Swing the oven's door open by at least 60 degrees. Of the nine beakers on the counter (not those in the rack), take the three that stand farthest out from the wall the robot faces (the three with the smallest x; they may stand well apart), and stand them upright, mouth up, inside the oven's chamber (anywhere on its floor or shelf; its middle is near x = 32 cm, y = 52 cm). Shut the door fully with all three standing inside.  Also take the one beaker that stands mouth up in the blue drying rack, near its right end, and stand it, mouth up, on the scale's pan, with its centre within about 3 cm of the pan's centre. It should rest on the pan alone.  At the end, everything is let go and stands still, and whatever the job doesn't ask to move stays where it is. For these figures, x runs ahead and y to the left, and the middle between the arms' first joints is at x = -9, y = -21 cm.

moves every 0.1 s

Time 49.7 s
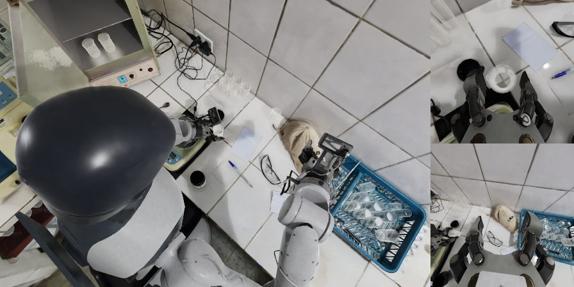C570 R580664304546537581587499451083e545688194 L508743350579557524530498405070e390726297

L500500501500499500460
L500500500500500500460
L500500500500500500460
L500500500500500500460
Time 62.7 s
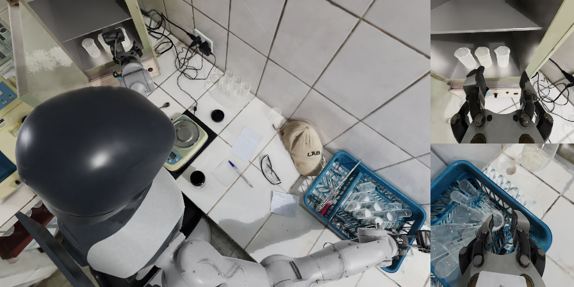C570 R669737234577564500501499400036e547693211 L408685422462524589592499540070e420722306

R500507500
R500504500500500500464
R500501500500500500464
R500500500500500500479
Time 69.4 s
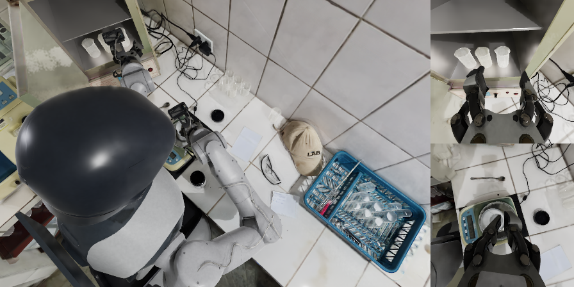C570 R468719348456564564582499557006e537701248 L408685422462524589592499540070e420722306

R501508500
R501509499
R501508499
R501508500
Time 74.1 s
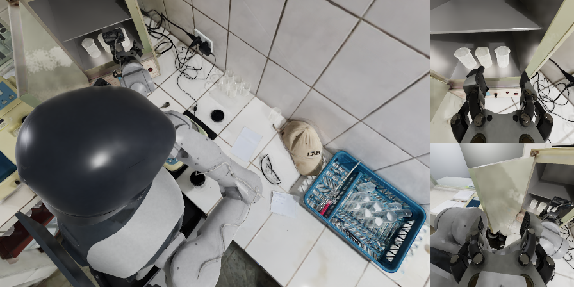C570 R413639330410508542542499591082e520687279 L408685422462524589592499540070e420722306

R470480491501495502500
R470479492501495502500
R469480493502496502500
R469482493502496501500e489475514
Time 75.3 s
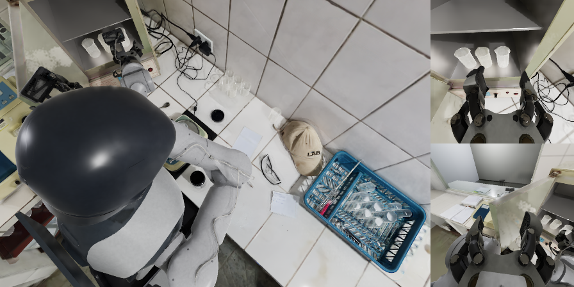C570 R389627327406504534534499594082e510668289 L408685422462524589592499540070e420722306

R492500502
R493499501e505485500
R493499501e507481499
R495501503
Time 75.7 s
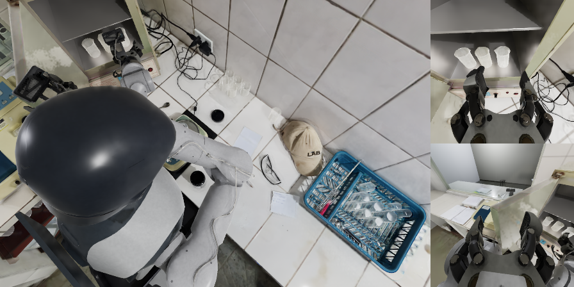C570 R386627327406504534534499594082e510664290 L408685422462524589592499540070e420722306

R496501503
R497500502
R498500500e503494499
Re504494499
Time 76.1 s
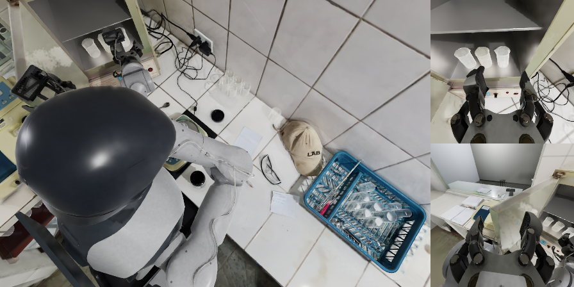C570 R385627328406504534534499594082e510663290 L408685422462524589592499540070e420722306

hold
hold
hold
L507499501501501500500e498501500
L527499501503504500500e495502501
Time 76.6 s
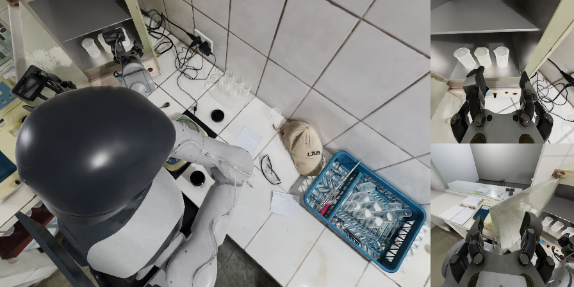C570 R385627328406504534534499594082e511662290 L410684422463523590592498539070e419722306

L552501500505508501500e490504501
L572505495506511502500e486505501
L582511486506513503500e483505501
L583517477506514504500e482505500
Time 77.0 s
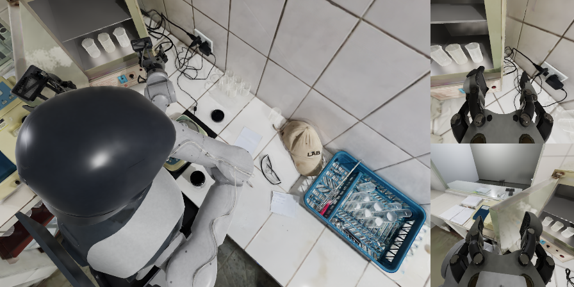C570 R385627328406504534534499594082e511662290 L439687418476514596597496525070e414723307

L573521472505513504500e483504500
L556521473504510503500e486503500
L534515481503506503500e491502500
L514507492501503502500e496501500
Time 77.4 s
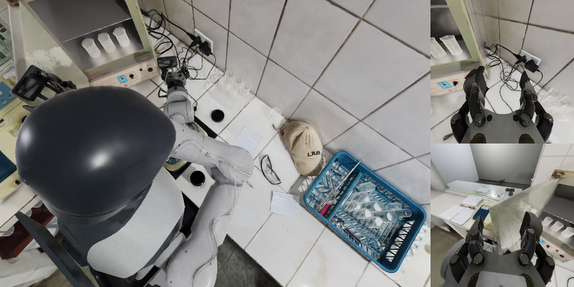C570 R385627328406504534534499594082e511662290 L458693409487508599599499513070e409725307

L503501498
hold
hold
hold
R490500501 L500500500500500500460
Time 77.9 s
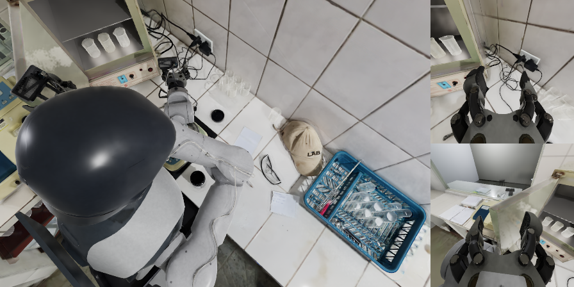C570 R385627328406504535535499594082e510661290 L459693409487508599599499513064e409725306

R481500501 L500500500500500500460
R477500502501502500500 L500500500500500500460
R479500505501504500500e489480503 L500500500500500500463e507499489
R485500506500503500500e495477501 L500500500500500500475e508499488
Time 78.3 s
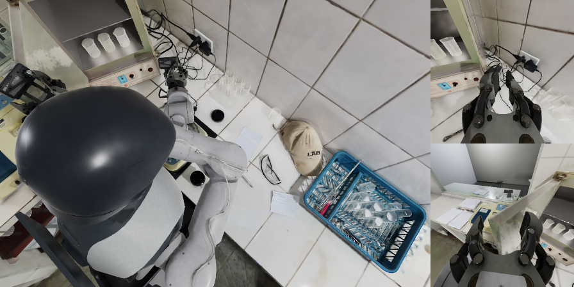C570 R378627330407503538538499593082e506658292 L459693409488507599599499512009e409724305

R492502509501503499500 L499503500499500499492
R500501507
R506501504
R513500503500501500500e515489494
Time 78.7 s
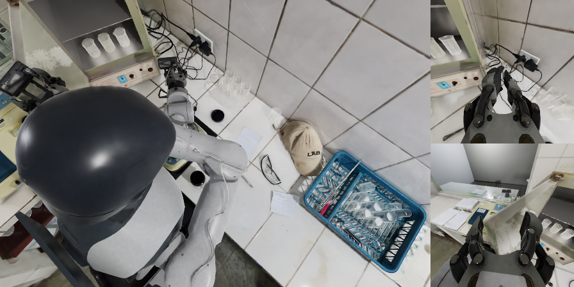C570 R378627332408503540540499592082e507654291 L459693409488508599599499513000e410724304

R517500504499503500500e519487492 Le506499492
R521500506501505499500 Le506499493
R524500508501505500500
R528500510500505500500
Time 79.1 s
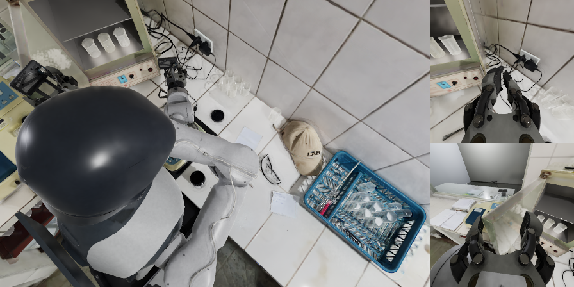C570 R385627334411503545544498590083e513651289 L459694409488508599599499513000e411724302

R530499511500506500500
R532499514500506500500e522498488
R533499515500504500500e522500488
R533500518500504500500
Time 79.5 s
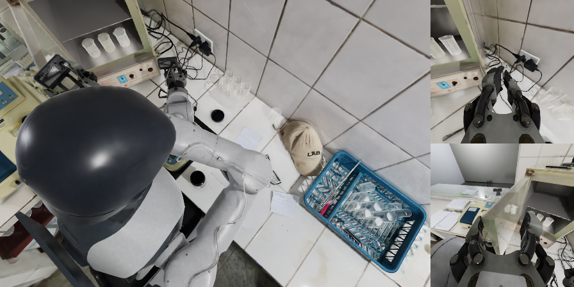C570 R397627339414503550550498586083e522652284 L459693409488508599599499512000e411724302

R532500519500505500500
R531499520500504500500
R530499522500504501500
R529499525500505501500
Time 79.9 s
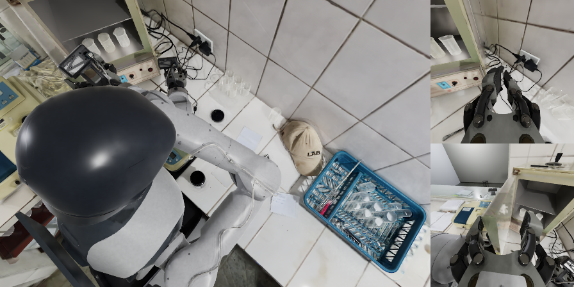C570 R410627348417503555555498583083e528653280 L459693409488508599599499512000e411724302

R527500526500505500500
R525500527500505500500
R524501528500505500500
R522501528499505500500
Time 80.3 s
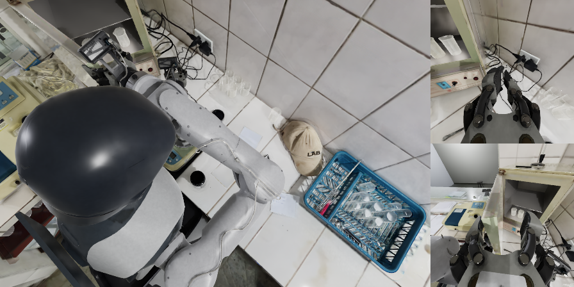C570 R419627358421503561561498579083e530654279 L459693409488508599599499512000e411724302

R521501528499505500500
R519500529500505500500
R518500529500505500500
R516500529500504500500e494503505
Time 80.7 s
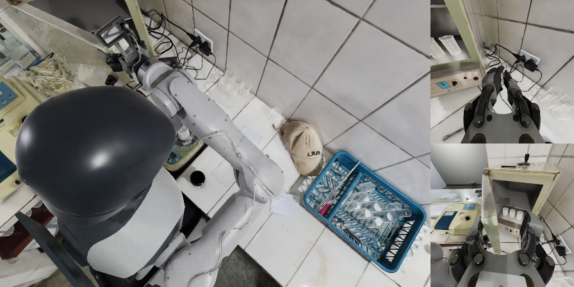C570 R428627370425503566566499575083e529653279 L459693409488508599599499512000e411724302

R515500528500504500500e493503506
R514501528500504501500
R513500528500504500500
R512501530500506500500
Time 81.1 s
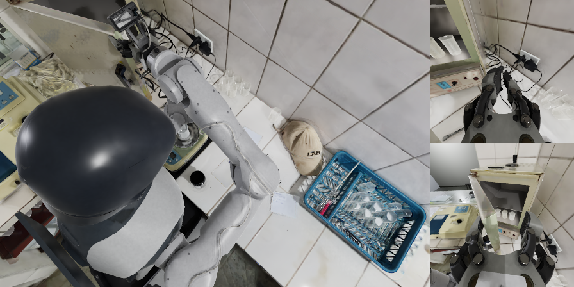C570 R434627382430503571571499570083e526653282 L459693409488508599599499512000e411724302

R511500530500507500500
R509501529500508500500
R508500529500509500500
R506501529500509499500 L490500493500499500500
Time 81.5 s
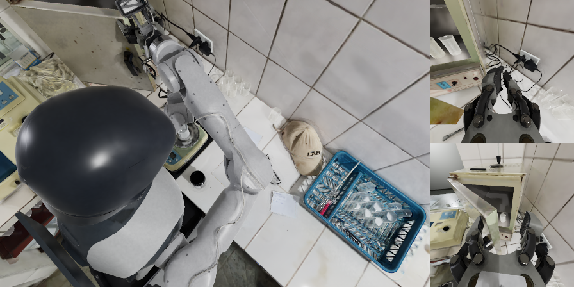C570 R439627394439503579579499561083e521651285 L458693409487508599599499513000e410724301

R504500529500509499500 L481501485
R502500529500509500500 L475502481500498501500
R501500529500509500500 L473503480
R498501516500505500500e485494506 L484502488e483501492
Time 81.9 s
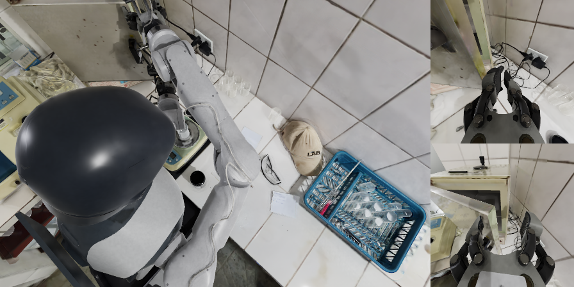C570 R441627405450503586586499550083e515649287 L449694402485508599599499515000e403725294

R505499497499501499500 L483501488
R515498485 L476500484500498500500
R525495481499502499500 L469502488
R527496479 L467503495500498500500
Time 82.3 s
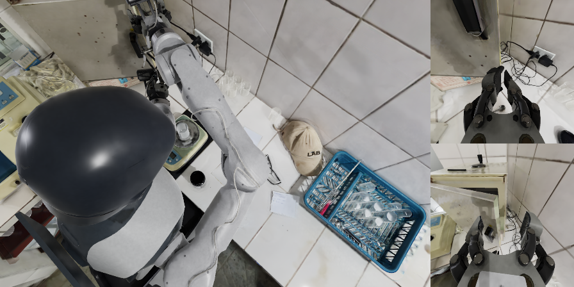C570 R447626400451505587587498549083e521648284 L439694397484508598599499516000e395725290

R527497478498500499500 L466501505500497500500e484498490
R528500479497500499500 L469501512500496500500e493498493
R529501480497500498505 L477501522500495500500
R528504480496500498505 L487500530500495500500
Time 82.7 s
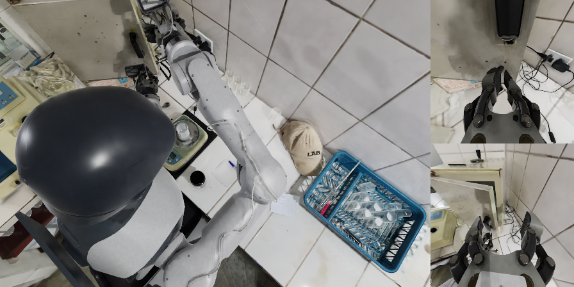C570 R457627391451510587587498549086e531648277 L428695404478509597598499522000e393725290

R528505480496500498507 L494499535500495500500e523504521
R527507480496499497500 L496499535501495500500e525502521
R528510482495498497507 L494500534501495500500
R529511483494498497505 L492499535500495500500
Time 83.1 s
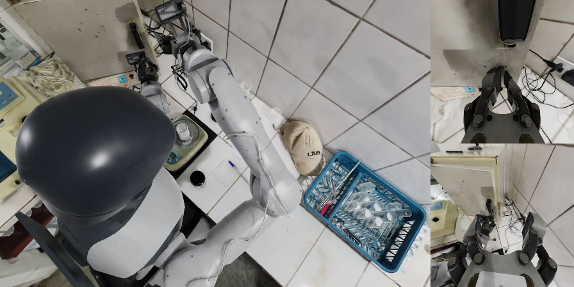C570 R467630384450517585586498551093e538649271 L426695416473508596596499527000e400726298

R529511483494498496509 L492498533500495500500
R528511482494498496506 L493498531500495500500e520497520
R527510482494498497509 L496499518e516498508
R527510482495498497506 L499500505
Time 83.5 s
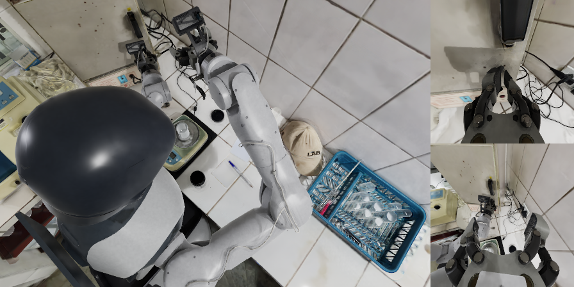C570 R479635375448529580583498555104e544649263 L423695427467508594594499533000e406725307

R528511483495498496509
R527511483494498496506
R517506490496500498500
R515504492498500498506
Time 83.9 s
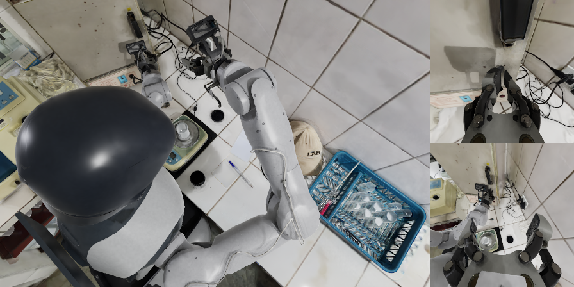C570 R487639370447537577582498557113e547649257 L423695427467508594594499533000e406725306

R515506490497498498505
R517506490497499498500 Le505499496
R512504494 Le505499496
R509503495498500499505
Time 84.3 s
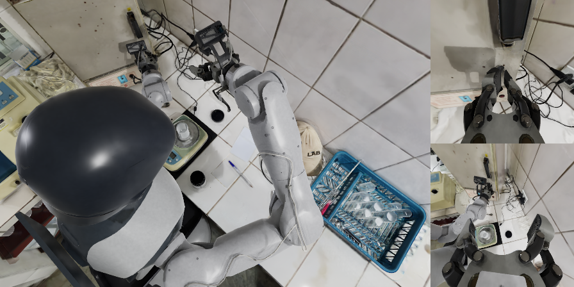C570 R493642366447541574581498558117e549649254 L423695427467508594594499533000e407725306

R507503494498499499505
R508502496498499499500
R507502497
R506501497
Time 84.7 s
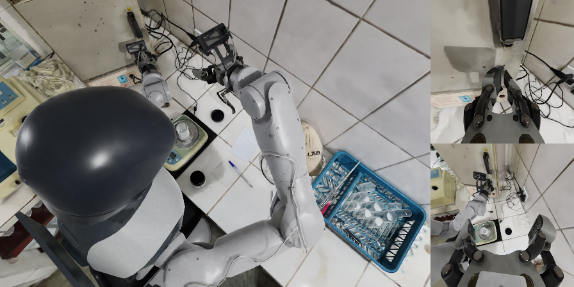C570 R495643364447543573581499559121e550649253 L423695427467508594594499533000e407725306

R505502496499500499500
R505503496
R504502497499499499500
R502501498
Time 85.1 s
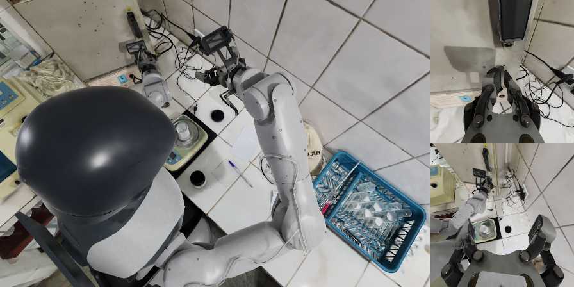C570 R497644363447545572580499560121e550649252 L423695427467508594594499533000e408725306

hold
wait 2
L499500501
hold
L499500502
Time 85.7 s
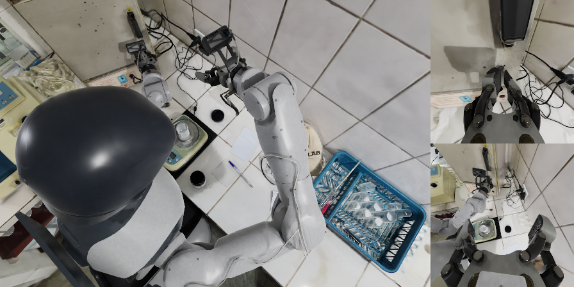C570 R497644363447545572580499560121e550649252 L423695427467508594594499533000e408725306

L499500502
L499500502
L499500502
L499500503
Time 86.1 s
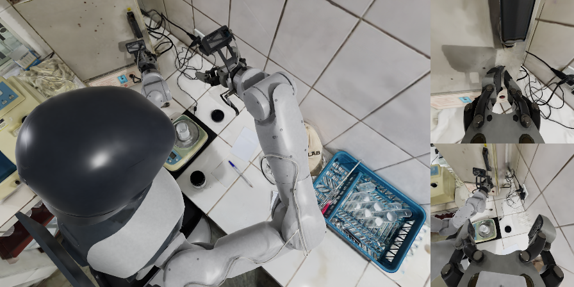C570 R497644363447545572580499560121e550649252 L423695428467508594594499533000e408725306

L499500503
L499500502
L500500500
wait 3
L506494493500502500523
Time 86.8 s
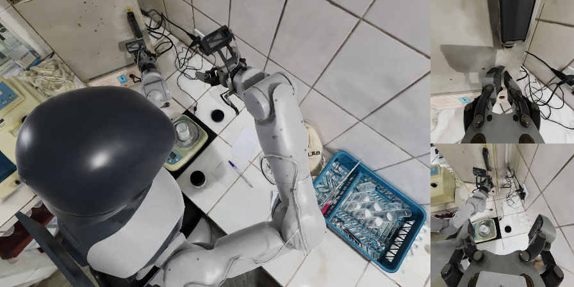C570 R497644363447545572580499560121e550649252 L423695428467509594594499533000e408725307

L512487485500504500523
L516483480500505499540
L517483479500505499530
L517484479500505500540e495501497
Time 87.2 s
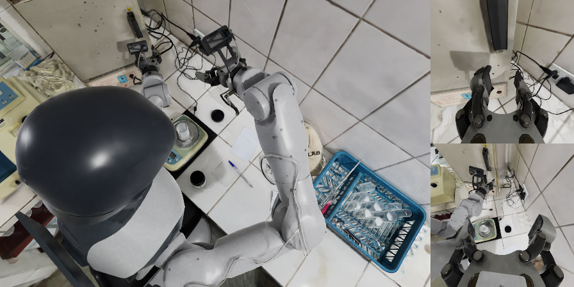C570 R497644363447545572580499560121e550649252 L428689422473508596596499527046e409725303

L516485481500505500527e492501501
L508490489501503500514
L502497496
hold
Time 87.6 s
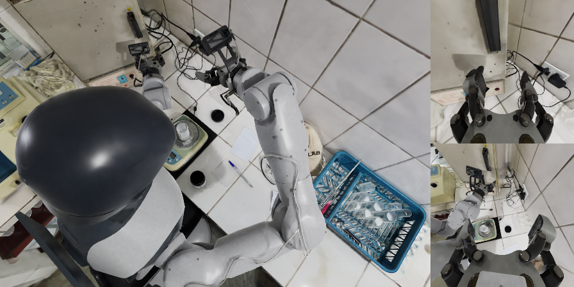C570 R497644363447545572580499560121e550649252 L432685417477508597597499523072e407725303

hold
hold
hold
hold
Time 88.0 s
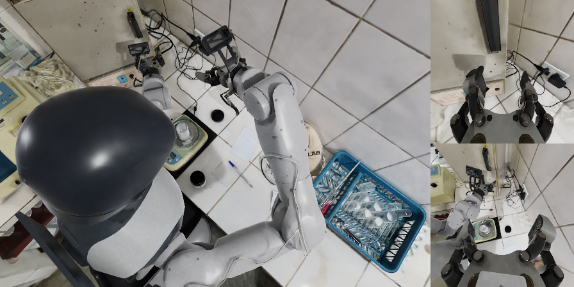C570 R497644363447545572580499560121e550649252 L432685417477508597597499523072e407725303

hold
hold
hold
hold
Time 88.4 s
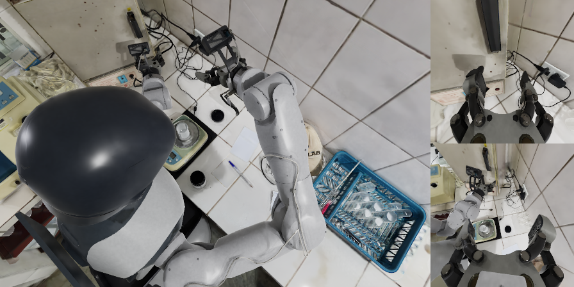C570 R497644363447545572580499560121e550649252 L432685417477508597597499523072e407725303

hold
hold
hold
hold
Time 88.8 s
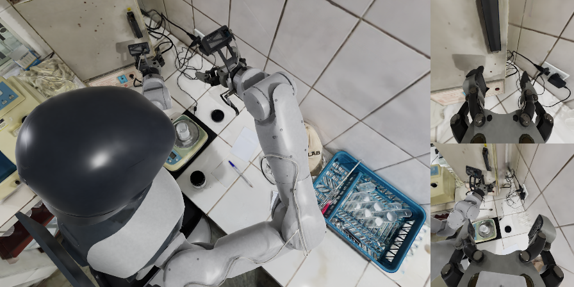C570 R497644363447545572580499560121e550649252 L432685417477508597597499523072e407725303

done
